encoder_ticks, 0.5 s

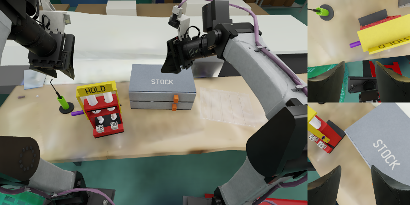R joints 13 97 99 -46 -43 -22, 386 -28 279, 36 78 -51, 85 -50 -17, 49. L joints 11 85 111 -86 5 10, 277 279 313, 50 1 -87, 1 -100 -1, 49. Camera -69 -6 628, 64 3 -77, 7 -100 2
2199,3155,3169,1530,1564,1798,49,2178,3012,3306,1067,2104,2161,49

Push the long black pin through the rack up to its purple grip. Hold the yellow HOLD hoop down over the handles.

done
